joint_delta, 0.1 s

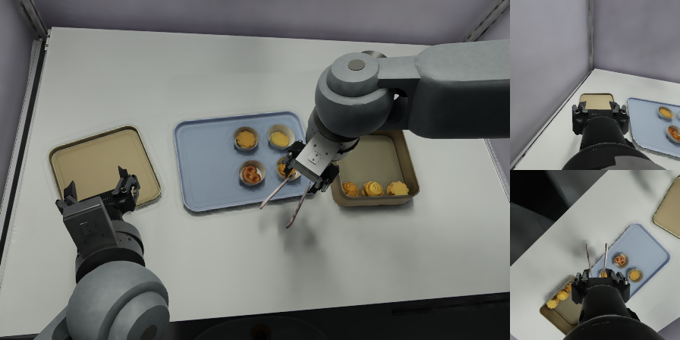R joints -157 -75 99 95 7 -27 -67, 405 0 89, 2 -2 -100, 65 76 0, 50. L joints 103 -33 -27 -134 -73 10 -61, 407 367 137, 77 28 -57, 34 -94 1, 74. Camera 151 206 718, 41 -17 -90, -8 -99 15

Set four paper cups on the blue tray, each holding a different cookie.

R464549519518544482532497 L500500500500500500500501
